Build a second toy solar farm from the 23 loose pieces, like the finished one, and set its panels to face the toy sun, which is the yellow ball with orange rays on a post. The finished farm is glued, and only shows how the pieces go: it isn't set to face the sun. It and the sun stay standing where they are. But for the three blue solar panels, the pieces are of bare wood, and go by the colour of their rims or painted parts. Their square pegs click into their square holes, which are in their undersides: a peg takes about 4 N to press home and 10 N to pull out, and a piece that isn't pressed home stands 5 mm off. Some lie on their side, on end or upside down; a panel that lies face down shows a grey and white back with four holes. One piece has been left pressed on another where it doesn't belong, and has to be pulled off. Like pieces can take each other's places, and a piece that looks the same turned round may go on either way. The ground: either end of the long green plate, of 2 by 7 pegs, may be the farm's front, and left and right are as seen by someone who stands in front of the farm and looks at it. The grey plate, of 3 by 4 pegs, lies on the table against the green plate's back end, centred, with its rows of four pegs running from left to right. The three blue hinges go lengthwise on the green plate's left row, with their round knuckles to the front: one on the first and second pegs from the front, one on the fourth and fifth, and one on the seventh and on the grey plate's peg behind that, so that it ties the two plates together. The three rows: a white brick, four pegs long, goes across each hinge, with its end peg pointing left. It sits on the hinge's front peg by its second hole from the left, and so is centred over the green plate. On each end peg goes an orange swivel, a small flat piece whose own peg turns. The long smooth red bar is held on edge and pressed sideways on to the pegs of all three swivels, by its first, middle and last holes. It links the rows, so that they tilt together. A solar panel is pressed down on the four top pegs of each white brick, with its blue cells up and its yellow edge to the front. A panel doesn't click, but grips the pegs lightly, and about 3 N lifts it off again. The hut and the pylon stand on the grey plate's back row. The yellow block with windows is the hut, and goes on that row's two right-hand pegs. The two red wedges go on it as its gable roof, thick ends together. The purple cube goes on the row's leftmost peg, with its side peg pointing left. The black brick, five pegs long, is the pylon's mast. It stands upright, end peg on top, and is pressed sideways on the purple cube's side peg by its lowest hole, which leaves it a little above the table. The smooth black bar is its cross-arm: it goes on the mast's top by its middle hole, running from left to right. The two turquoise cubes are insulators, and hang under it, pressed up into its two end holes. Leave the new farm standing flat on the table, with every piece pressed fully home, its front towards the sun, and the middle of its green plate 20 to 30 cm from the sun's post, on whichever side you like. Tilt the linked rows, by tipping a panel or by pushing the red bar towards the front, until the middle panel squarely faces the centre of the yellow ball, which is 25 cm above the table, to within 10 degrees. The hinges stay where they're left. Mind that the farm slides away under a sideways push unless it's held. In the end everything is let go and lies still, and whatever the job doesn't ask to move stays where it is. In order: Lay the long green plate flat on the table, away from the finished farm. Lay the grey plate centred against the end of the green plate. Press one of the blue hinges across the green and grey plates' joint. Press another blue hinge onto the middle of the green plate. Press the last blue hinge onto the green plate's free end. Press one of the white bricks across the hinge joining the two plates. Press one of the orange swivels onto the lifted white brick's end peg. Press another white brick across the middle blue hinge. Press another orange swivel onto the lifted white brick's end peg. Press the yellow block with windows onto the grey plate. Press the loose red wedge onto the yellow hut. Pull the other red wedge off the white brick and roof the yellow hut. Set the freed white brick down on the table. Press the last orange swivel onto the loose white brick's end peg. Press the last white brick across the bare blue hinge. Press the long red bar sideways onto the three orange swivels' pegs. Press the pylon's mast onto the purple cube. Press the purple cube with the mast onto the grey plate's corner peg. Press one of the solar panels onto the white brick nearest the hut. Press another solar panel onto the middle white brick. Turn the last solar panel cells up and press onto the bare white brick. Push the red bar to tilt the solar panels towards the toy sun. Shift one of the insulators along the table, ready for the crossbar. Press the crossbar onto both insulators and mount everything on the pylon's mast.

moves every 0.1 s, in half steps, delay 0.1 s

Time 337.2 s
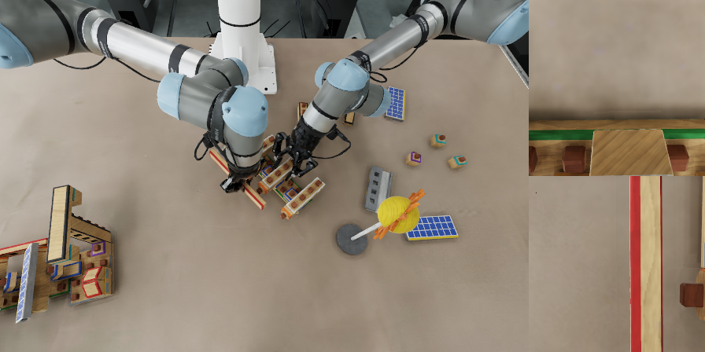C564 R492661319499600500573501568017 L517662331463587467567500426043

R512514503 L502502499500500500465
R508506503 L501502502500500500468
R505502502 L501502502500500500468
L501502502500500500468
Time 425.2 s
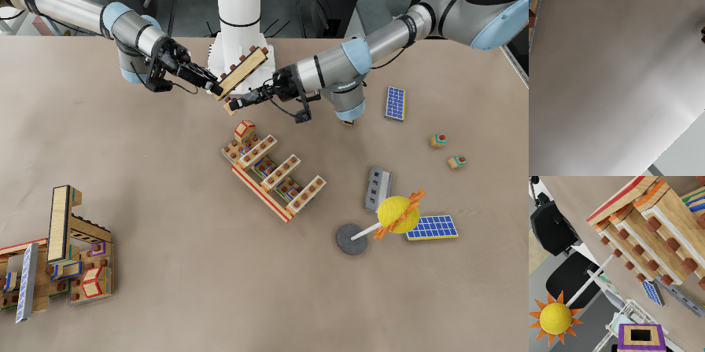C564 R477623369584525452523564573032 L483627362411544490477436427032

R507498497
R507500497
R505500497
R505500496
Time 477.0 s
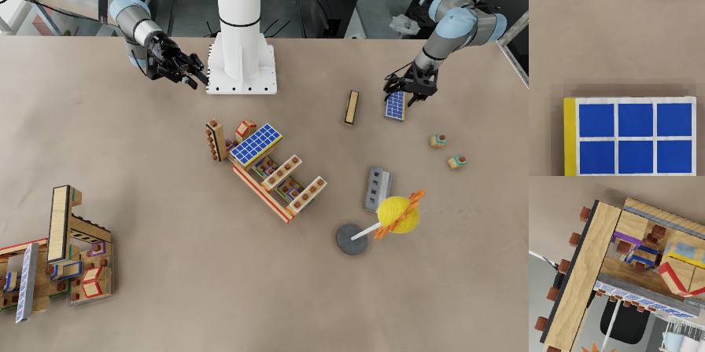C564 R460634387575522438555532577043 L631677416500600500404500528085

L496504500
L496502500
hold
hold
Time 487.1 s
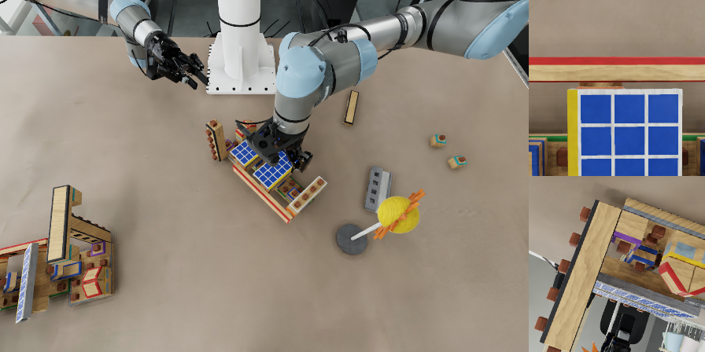C564 R460634387575522438555532577043 L518651335500600501429500571084

L653498533500476500500
L688514537500474500500
L710526537498472501500
L724534537498470501500
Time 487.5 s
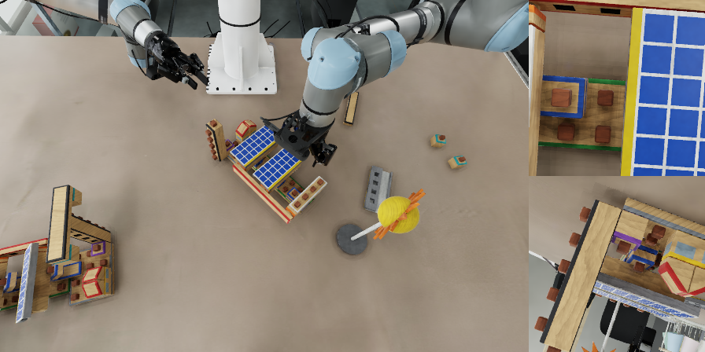C564 R460634387575522438555532577043 L534650339500600501423500564084

L730540537498470501500
L733544533498470501500
L734546530498470501500
L726548523500470500500
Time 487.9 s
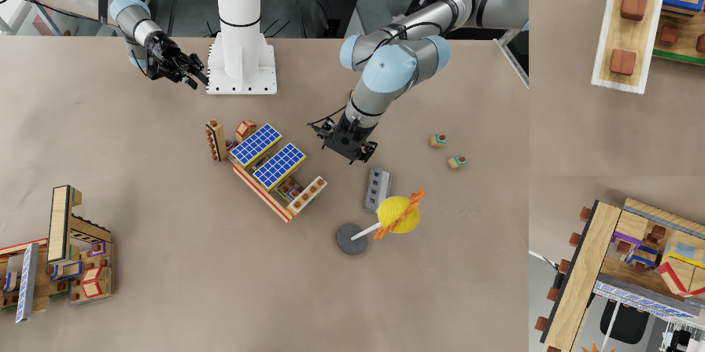C564 R460634387575522438555532577043 L561656343500600500416500554084

L719548518500470500500
L693544496500472500500
L674542479500472500500
L624528454498476501500
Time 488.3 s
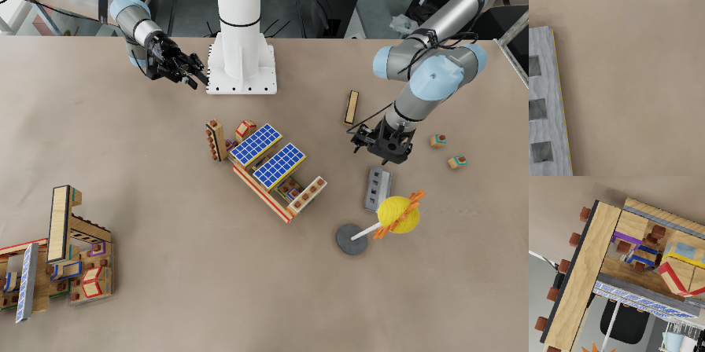C564 R460634387575522438555532577043 L587662345500600500410500544084

L584518434498480501500
L545508432498486501500
L517500434500490500500
L505496451500494500500
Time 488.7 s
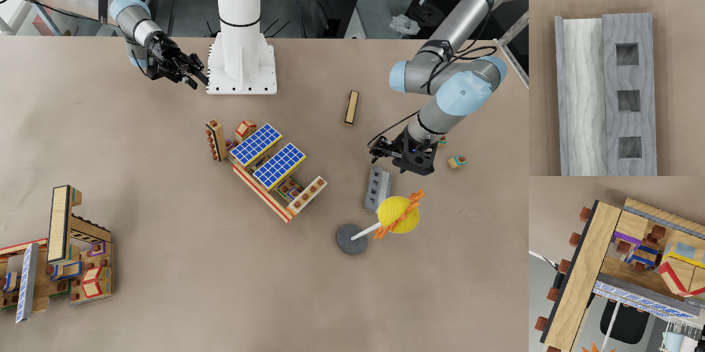C564 R460634387575522438555532577043 L599665339500600500407500536084

L500496467
L500496482
L499498489
L502498495
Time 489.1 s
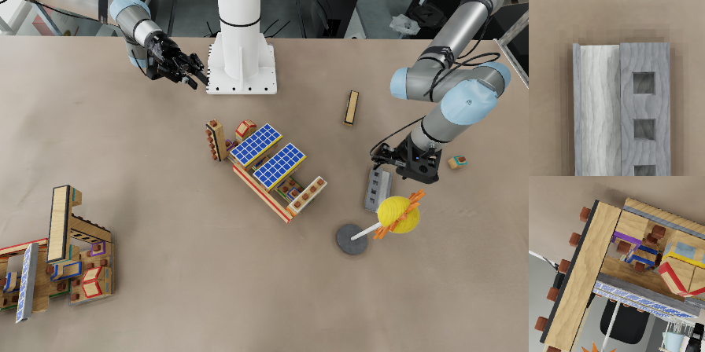C564 R460634387575522438555532577043 L599664334500600500406500534084

L500498496
L501498497
hold
hold
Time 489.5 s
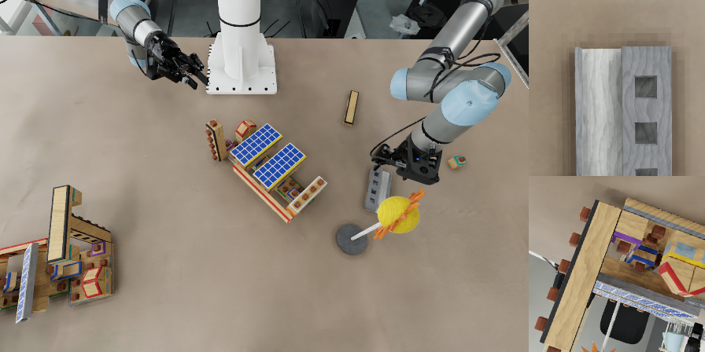C564 R460634387575522438555532577043 L599664334500600500406500534084

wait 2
L500522500
L498544501
L498566501
L496582502
L496578502
L496570502
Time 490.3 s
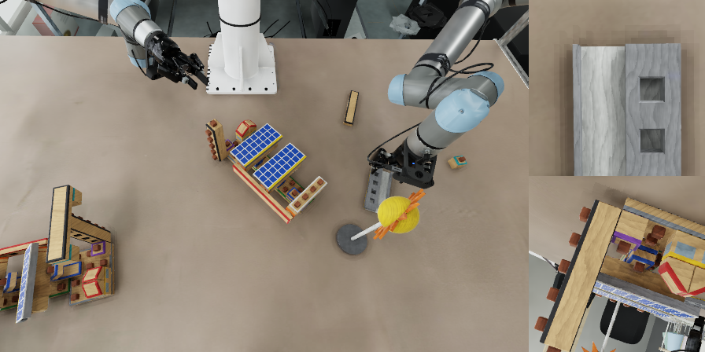C564 R460634387575522438555532577043 L599671334500600500406500534084

L496550502
L498532501
L498518501
L498510501
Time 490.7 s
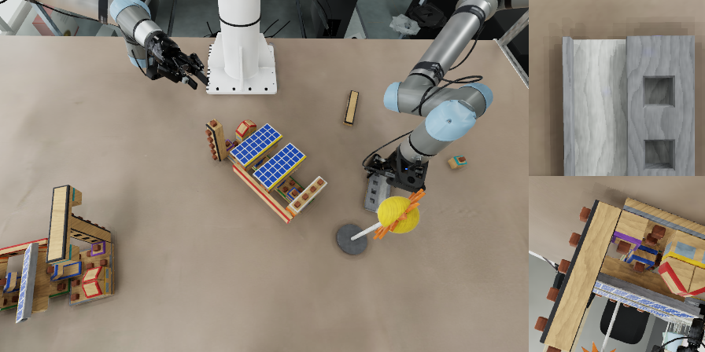C564 R460634387575522438555532577043 L599677334500600500406500534084

L498506501
L496504502
hold
hold
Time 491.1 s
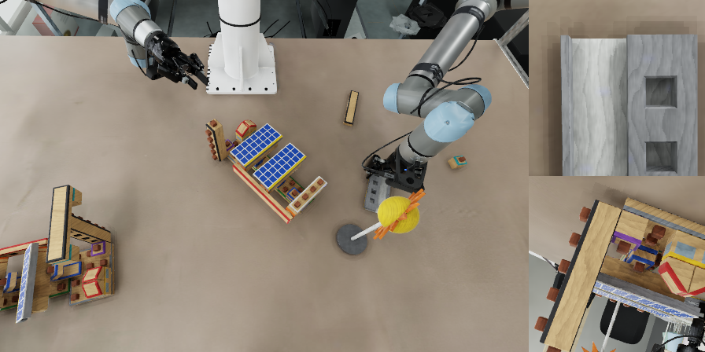C564 R460634387575522438555532577043 L599678334500600500406500534084

L498500501500500500460
L500498500500500500460
L500498500500500500460
hold
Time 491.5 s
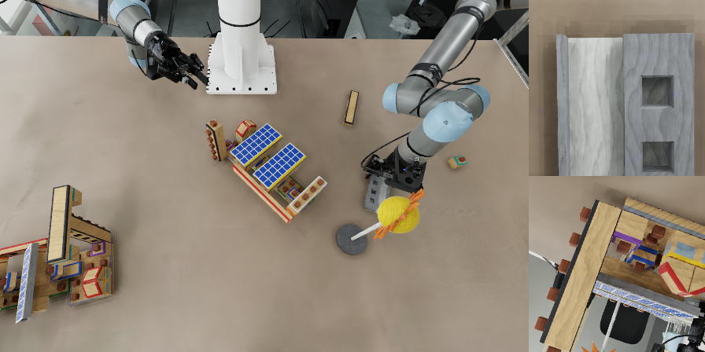C564 R460634387575522438555532577043 L599678334500600500406500534077

L502498499500500500460
L500498500500500500460
L500498500500500500460
R510494502492490502536 L500476500500500500460
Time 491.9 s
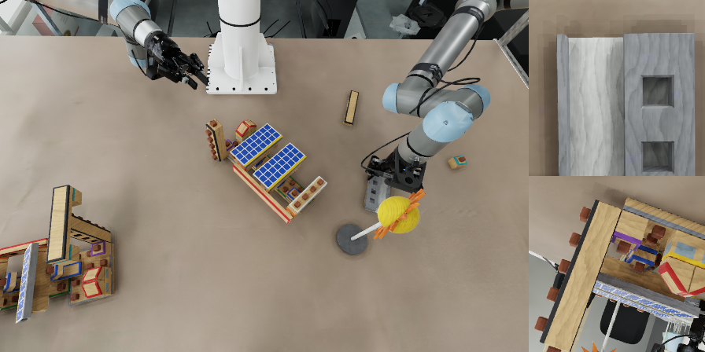C564 R460634387575522438555532577043 L599678334500600500406500534066

R520486506481480502536 L502454499
R536478510461462506536 L493440503494496507490
R549470514444446507536 L485430510491494513490
R558464519426430508528 L449426529483490530490
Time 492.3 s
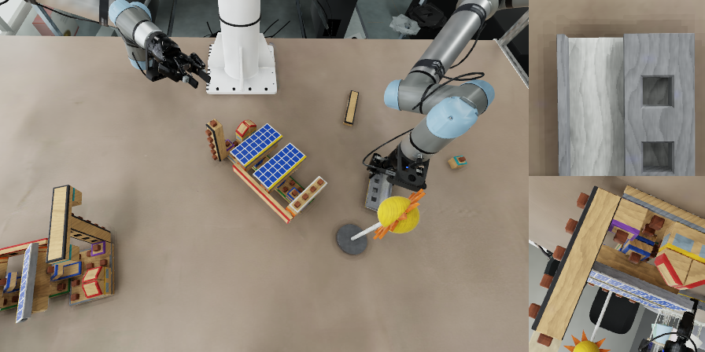C564 R462633387579519442549538579059 L599674334499600500406500534066

R561460522414418510514 L413422546477484544490
R560460523412418511500 L372418570477480560490
R557462522414420510500 L337414591479476572490
R549466519425430509500 L315410604488474581490
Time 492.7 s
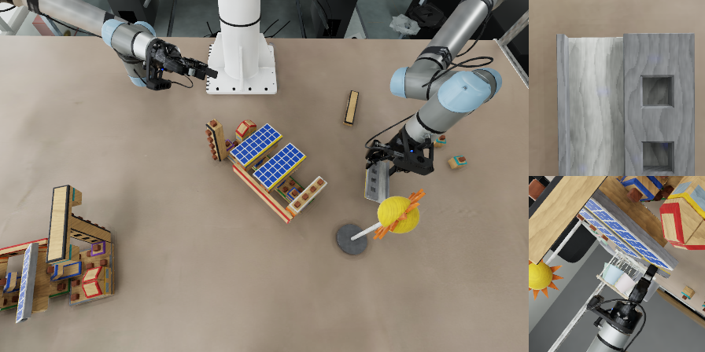C564 R469629390594507465522564574079 L590665338484598491405487529066

R544472517435440509500 L301408613494472589490
R536476514450454506500 L295408618505472593490
R528482511462464505500 L294408620513474593490
R519488507475476503500 L293410623525476594490
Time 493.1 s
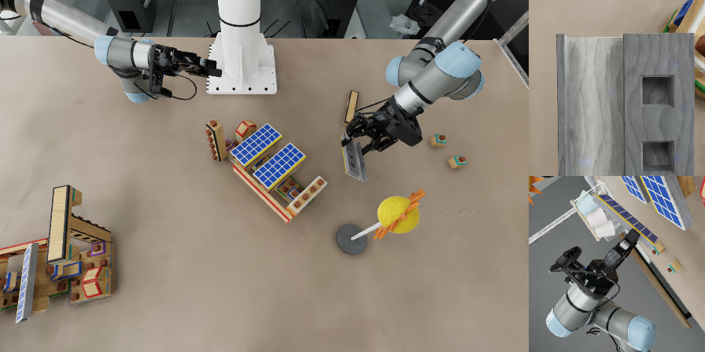C564 R475625392599504489502583556080 L566654351453586483412456520066

R512492503486486502500 L295414624531478594490
R507496501492492502500 L295414624540482594490
L294414625546486591490
L295414624554490590490
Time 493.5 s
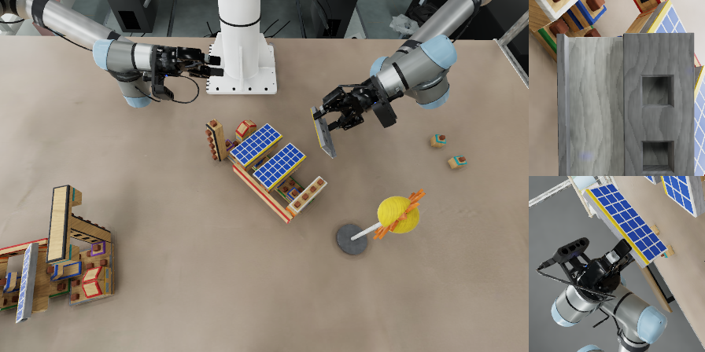C564 R477624393600505497497587549080 L541644365424564485435424505066

L295414624557494588490
L297414623562498583490
L299416622563502581490
L313420614561504573490
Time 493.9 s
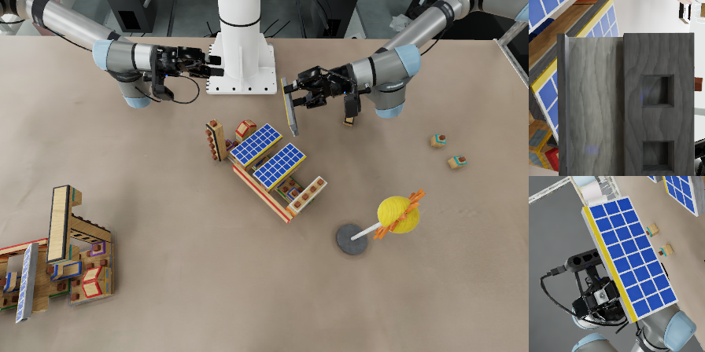C564 R477624393600505497497587549080 L516634380406535494467407484066

L325426608558506565490
L351436591550508554490
L371446579540508543490
L402458560531506532490
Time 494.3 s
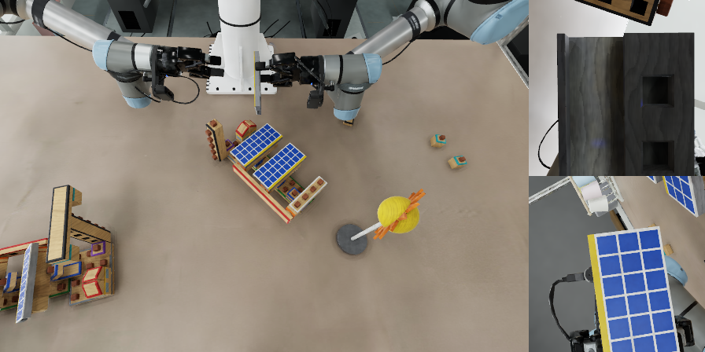C564 R477624393600505497497587549080 L495625392400508501492408463066

L425468547522506523490
L452480530516504515490
L471488518509502509490
L485494510504502505490
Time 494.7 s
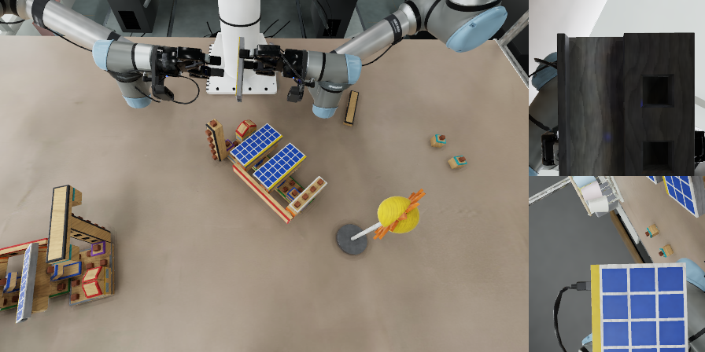C564 R477624392600505497497587549080 L485620398400497504501412453066

L492498506
L495500504
L497502504
hold
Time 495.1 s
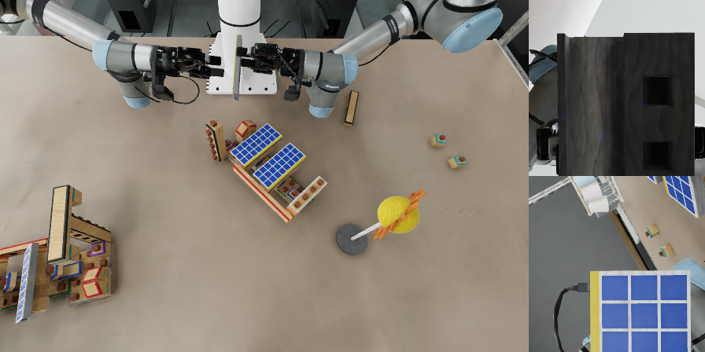C564 R477624392600505497497587549080 L483619399400495504502412452066

hold
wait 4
R520502499
R540504501497502499500
R557504499
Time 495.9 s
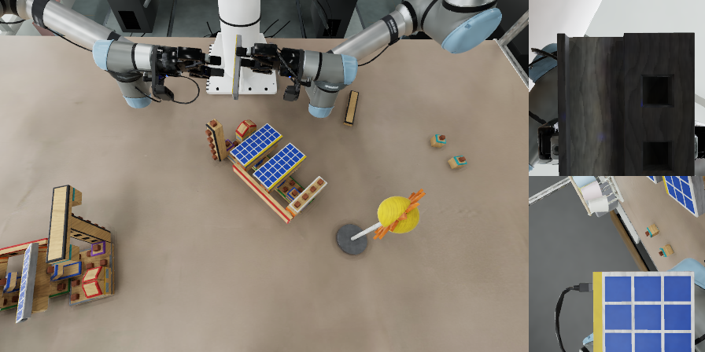C564 R478624393600505497497587549080 L483620399400495504502412452066

R568504499
R565504498
R561504498
R544502499
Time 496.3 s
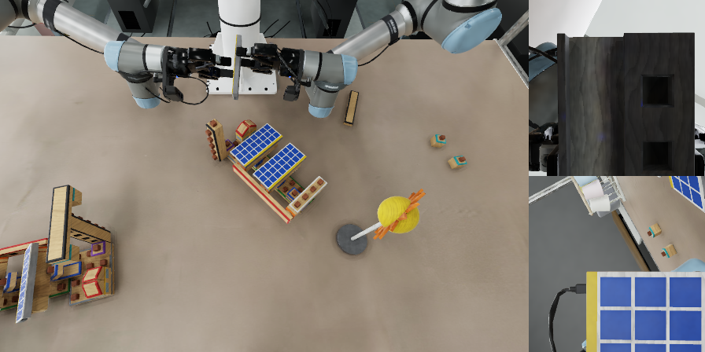C564 R485624392600505497498588548080 L483620399400495504502412452066

R529502500
R517500499
R508500498
R504500500
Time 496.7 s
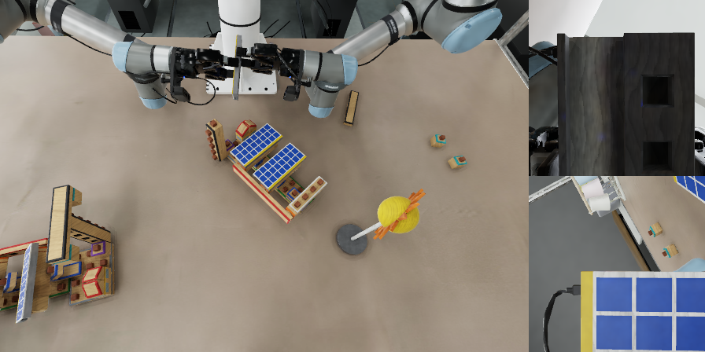C564 R489624392600505497498588548080 L483620399400495504502412452066

hold
R500500500501500502460
R500500500501500502460
R500500500501500502460
